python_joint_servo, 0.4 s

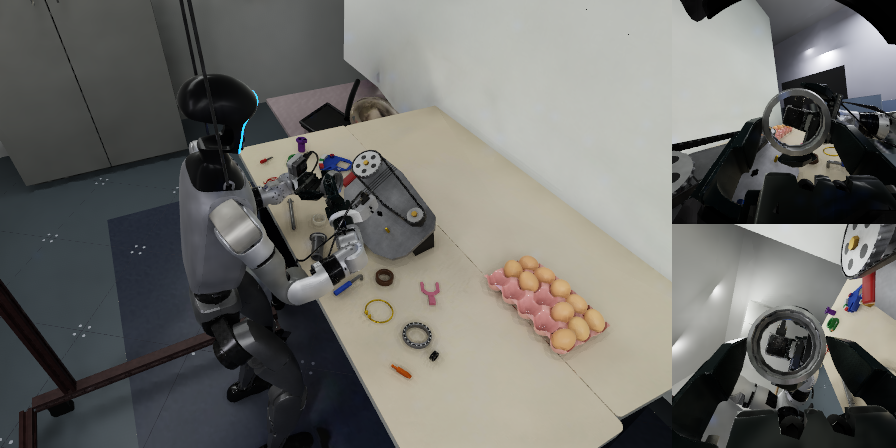R joints -38 -16 -1 10 92 71 23, 266 36 162, 14 95 27, 35 21 -91, 82. L joints -12 8 2 -6 -27 -18 -60, 262 46 162, 40 -80 45, -85 -51 -15, 72. Camera -68 -805 863, 28 68 -67, 93 -38 0
right.servo_j([-0.660, -0.277, -0.023, 0.169, 1.613, 1.237, 0.404])
right.gripper.move(0.082)
left.servo_j([-0.214, 0.146, 0.043, -0.098, -0.472, -0.313, -1.050])
left.gripper.move(0.072)

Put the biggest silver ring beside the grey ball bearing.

right.servo_j([-0.661, -0.282, -0.024, 0.165, 1.596, 1.234, 0.427])
right.gripper.move(0.041)
left.servo_j([-0.215, 0.146, 0.042, -0.097, -0.472, -0.315, -1.051])
left.gripper.move(0.032)
